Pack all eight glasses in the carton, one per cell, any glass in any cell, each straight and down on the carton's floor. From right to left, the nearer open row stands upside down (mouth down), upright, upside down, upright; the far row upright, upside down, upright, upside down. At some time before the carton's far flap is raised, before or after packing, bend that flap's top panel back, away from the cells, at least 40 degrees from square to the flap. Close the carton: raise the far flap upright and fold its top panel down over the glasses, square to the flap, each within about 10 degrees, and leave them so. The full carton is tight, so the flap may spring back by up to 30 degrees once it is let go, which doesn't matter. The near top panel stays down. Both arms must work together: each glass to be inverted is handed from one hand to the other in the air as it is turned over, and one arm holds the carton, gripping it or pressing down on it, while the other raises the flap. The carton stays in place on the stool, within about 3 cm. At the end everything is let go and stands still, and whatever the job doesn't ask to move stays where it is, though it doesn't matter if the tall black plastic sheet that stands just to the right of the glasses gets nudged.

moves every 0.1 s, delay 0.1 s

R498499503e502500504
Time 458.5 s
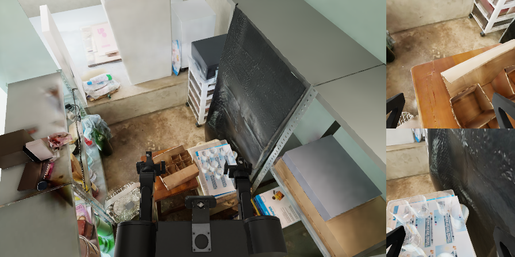C557 R564795396496539592600499505099e580790277 L453795393499563578600497503100e444791282

R492500508498500503500e508499512
R484498519497499505500e517497528
R478497529495496506500e528493544
R480502532492497504500e535487554
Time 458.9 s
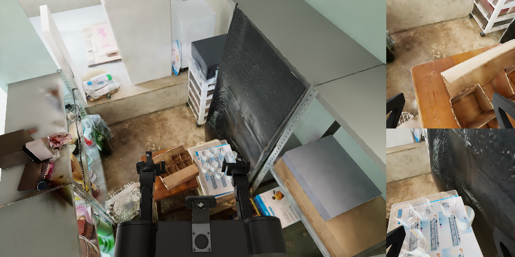C557 R561794400495541591600506503099e583789283 L453795393499563578600497503100e444791282

R484510529488499502500e537481557
R488518523485499500500e537475558
R500522517483501497500e536470555
R514526511482504494500e535466550
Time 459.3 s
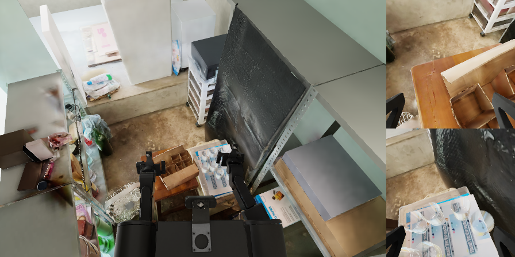C557 R555798410493556582599512500099e596782305 L453795393499563578600497503100e444791282

R525525506483507493500e530466543
R529522502484507492500e525469534
R528518499487506493500e519475524
R521511499492505495500e512483515
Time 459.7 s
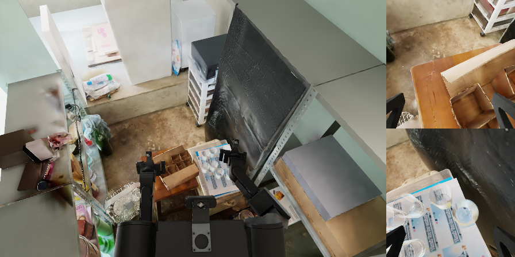C557 R563806413505573568599504488099e605771320 L453795393499563578600497503100e444791282

R511506498496502497500e507492506
R503504498
R502504498
R503503499
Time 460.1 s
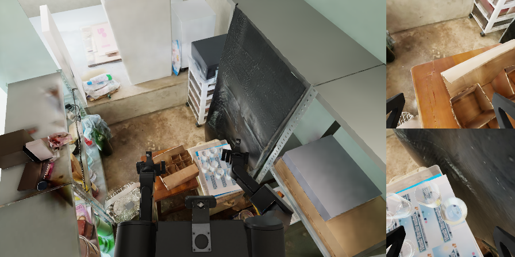C557 R566807413509575565599500485099e608768324 L453795393499563578600497503100e444791282

R503503499
R503502500
R502501500
hold
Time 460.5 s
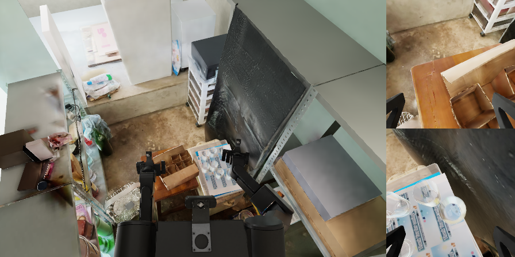C557 R567808412510576564599500485099e608768324 L453795393499563578600497503100e444791282

hold
hold
R501508503500500500468
R501514505500500500468
R501517504500501500480
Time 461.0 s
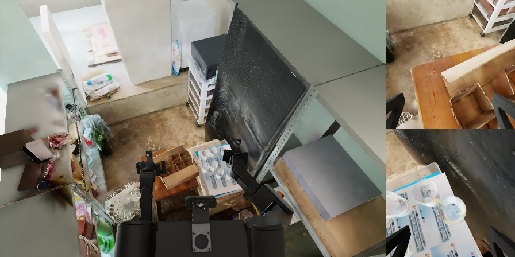C557 R568810413510576564599499486077e608767324 L453795393499563578600497503100e444791282

R497512502
R494511500
R492511501
R491512501499500503500
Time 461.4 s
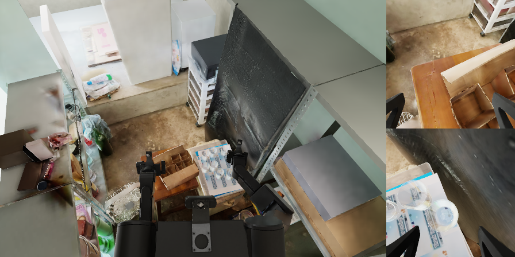C557 R571813414512576564599497485065e608767324 L453795393499563578600497503100e444791282

R492511501
R492510501
R492510501
R491509500
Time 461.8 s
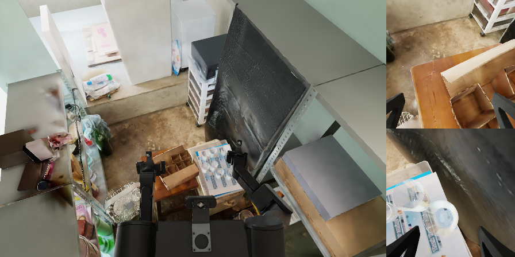C557 R571816415512576564599497485065e607768324 L453795393499563578600497503100e444791282

R491506499
R490504499
R489503499
R489503499
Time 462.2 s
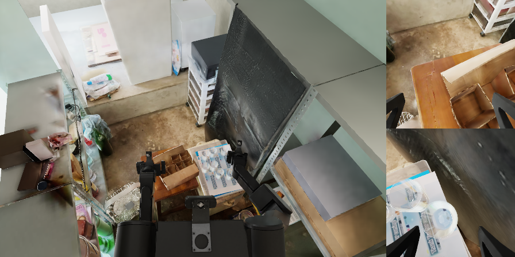C557 R572818416512576564599497485065e606768324 L453795393499563578600497503100e444791282

R489503499
R489502499
R492502498
R497501499
hold
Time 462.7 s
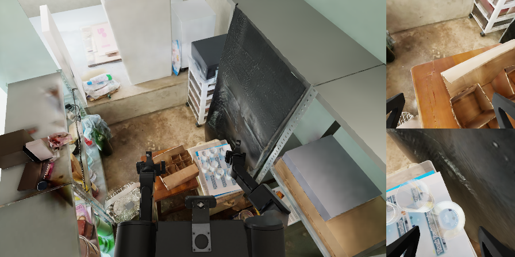C557 R569817416510576564599499485065e605769324 L453795393499563578600497503100e444791282

R498501499
R498501499
R498501499
hold
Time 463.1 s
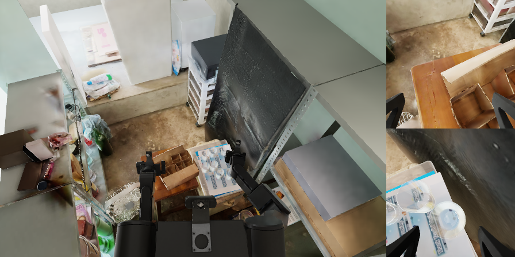C557 R569817416510576564599499485065e605769324 L453795393499563578600497503100e444791282

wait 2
R500503501
R500505503
R502507503
R503508504
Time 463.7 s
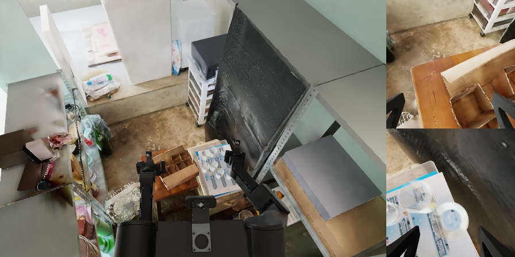C557 R568818417509576564599500486065e604769324 L453795393499563578600497503100e444791282

R504508505 L504495493
R504509506 L508489485
R504508508 L513485484501500494467
R505507510 L518486487501500488467
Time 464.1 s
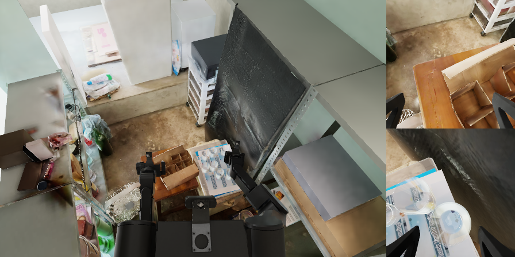C557 R568822417509576564599500486065e603770325 L453793390499563578600497503093e445791281

R505505508 L516488494502499487480
R505499509 L510489497502498487500
R503494509 L509493498501499487500
R502493509 L508493498501498488500e503500500
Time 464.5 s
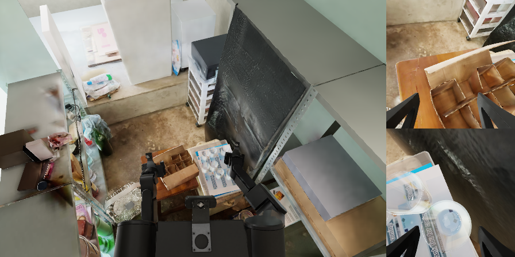C557 R569826418510578562599499485065e602771325 L459788389510560579598480503066e449792279

R502493508 L508493499500498488500e501500500
R502493508 L510492499501500489500
R503493508502500499474 L508492500502500488500
R502494506501500500474 L508493501501499487500
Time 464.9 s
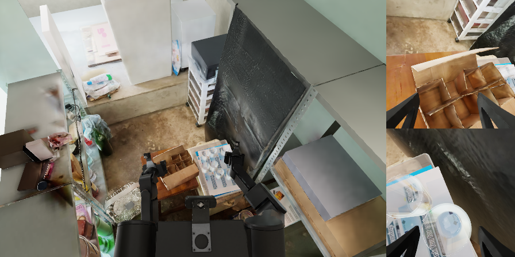C557 R569825419510577563599500485060e601771326 L463786388519558579593464504066e451792279

R501498502500500500484 L506494501501498487500
R502499501500500500491 L508493501502498487500e500500500
R502493501500500499491 L506494501501498488500e496500500
R502489501500500499491 L508495500501501490500
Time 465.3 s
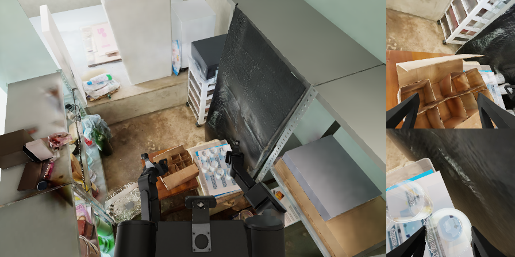C557 R569825420510577563599500485049e601770326 L466784389528552581584446506066e453792279

R501474502 L503496500501500490500
R499462502 L502497501501498489500
R501466505504498499490 L501500501500498493500
R503466503504498500490 L505501500500499492500e494500498
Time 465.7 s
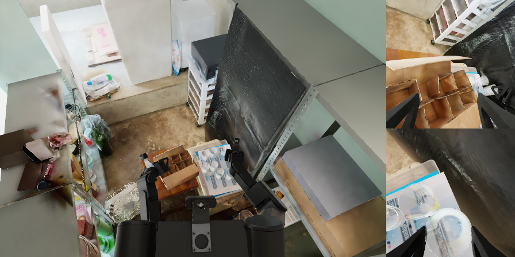C557 R567817420509578562599502484049e602769327 L468782389534546582577436504066e453792279

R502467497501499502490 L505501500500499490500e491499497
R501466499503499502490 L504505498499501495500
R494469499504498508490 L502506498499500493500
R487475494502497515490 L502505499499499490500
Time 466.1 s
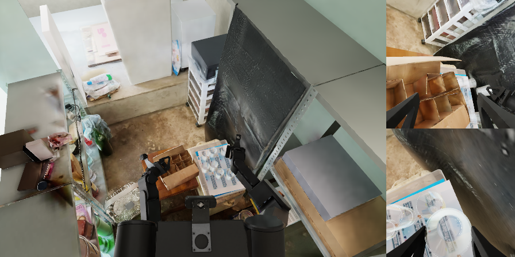C557 R565807419504578563599506485048e606767328 L470780390539539583568427503066e453792279

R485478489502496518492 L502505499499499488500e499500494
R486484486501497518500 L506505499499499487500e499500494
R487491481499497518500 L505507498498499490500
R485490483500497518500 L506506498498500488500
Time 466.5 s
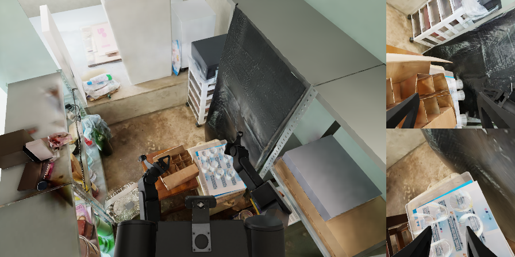C557 R557797418481575564594533490038e607768325 L472780390544531584555417502066e454792278

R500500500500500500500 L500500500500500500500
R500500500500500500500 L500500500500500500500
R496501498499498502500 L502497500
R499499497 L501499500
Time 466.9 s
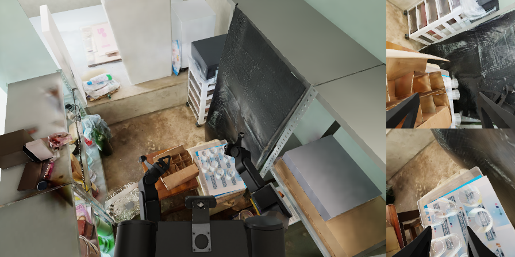C557 R556796416474573563591541491038e607769322 L473780390546529584550414502066e454793277

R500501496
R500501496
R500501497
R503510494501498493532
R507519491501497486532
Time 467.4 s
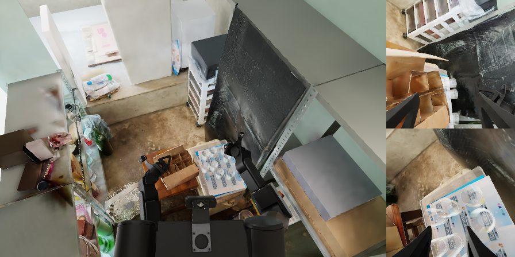C557 R556795417473573563591541492044e607769322 L473780390546529584550413502066e454793277

R505527487500496483520
R509531486499496482500
R514533486498497481500
R516536485498497480500
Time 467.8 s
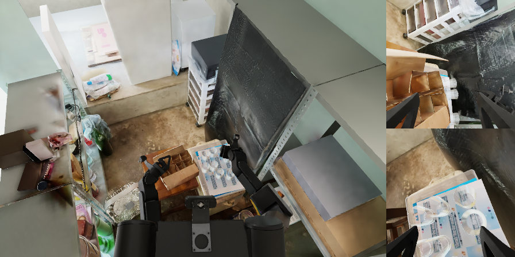C557 R555800415485574566598522498069e607769323 L473780390546529584550414502066e454793277

R512527488497498488500
R511525490497499491500
R513524493498500491500
R512526492498499491500
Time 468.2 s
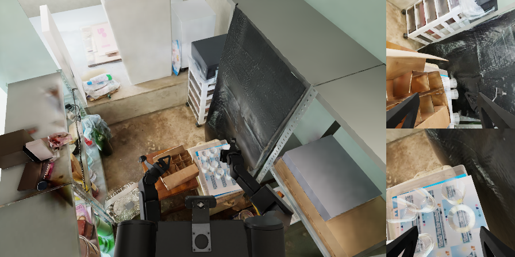C557 R557807413494575566600508501069e608768323 L473780390546529584550414502066e454793277

R510520493498500494500
R508519494497500496500
R506518495498500497500
R505519496498500498500
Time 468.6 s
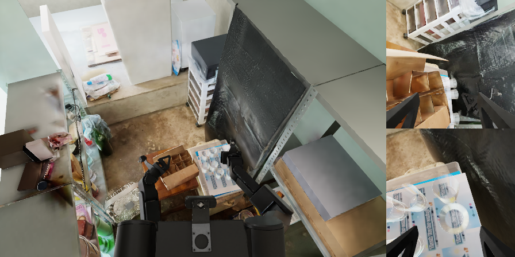C557 R560811414498575566600502500069e607768323 L473780390546529584550414502066e454793277

R503519496498500498500
R504519495497500498500
R501519495497500499500
R498515495
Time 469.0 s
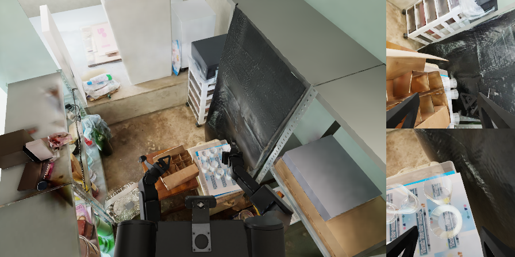C557 R562814415500575567600500500069e607768323 L473780390546529584550414502066e454793277

R496512494
R496510494
R497510493
R497510494
R497510494
R497509494
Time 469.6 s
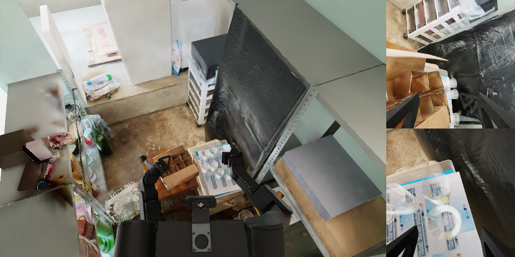C557 R562816415500575566600500500069e607768323 L473780390546529584550414502066e454793277

R497506495
R498503498
hold
hold
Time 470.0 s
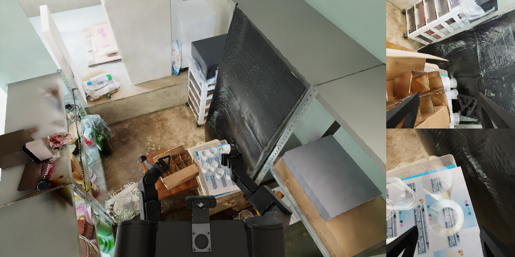C557 R562818413500576565600500500069e606769323 L473780390546529584550414502066e454793277

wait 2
R499501503
R497503506
R496504507
R496504507
R499504508
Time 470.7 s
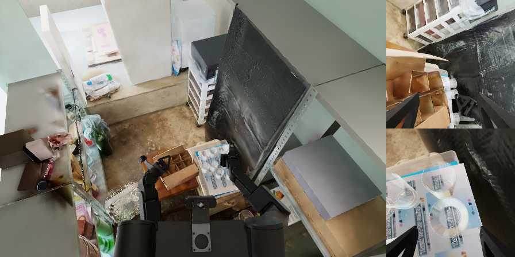C557 R560821413500577564600500500069e605770323 L473780390546529584550414502066e455793277

R500504509
R502503512
R502500514
R502496513
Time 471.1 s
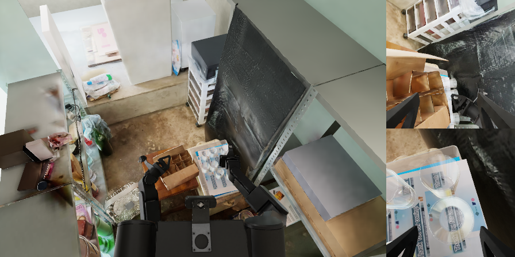C557 R560825414500577563600500501069e603771324 L473780390546529584550414502066e455793277

R502494511
R501494510
R501494510
R500492509
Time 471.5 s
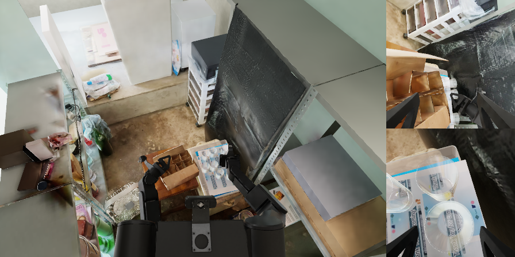C557 R560826416500577563600499500069e602771325 L473780390546529584550413502066e455793277

R501491509
R501491508
R501491508502500500470
R501491508502500500470
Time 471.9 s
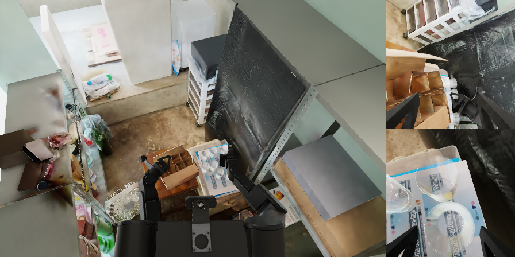C557 R560826416500577563600499500063e602771325 L473780390546529584550413502066e455793277

R501492507501500500482
R501496504501500500492
R501497502501500500492
R501499500500500500492
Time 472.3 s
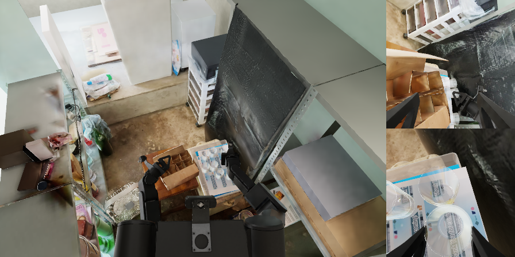C557 R560824418500576565600499501048e602770326 L473780390546529584550413502066e455793277

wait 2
R501494500
R501489500
R501490501
R499491503
R502495502
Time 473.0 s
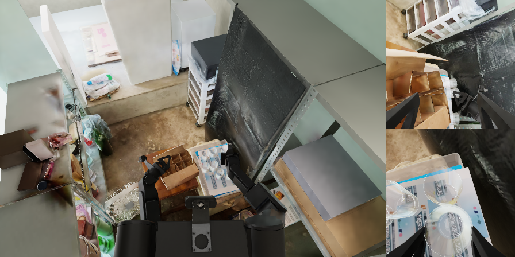C557 R559823418499577564600500501048e602770326 L473780390546529584550413502066e455793277

R502496501
R502497501
R503498501
R504499501
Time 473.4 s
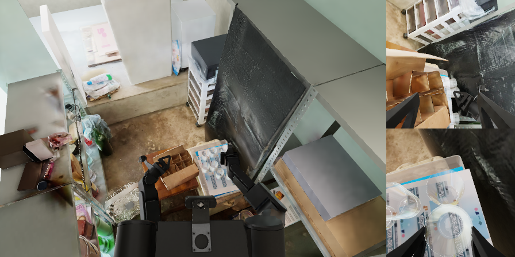C557 R558822418499576565600501501048e602770327 L473780390546529584550413502066e455793277

R504499501
R503499500
hold
hold
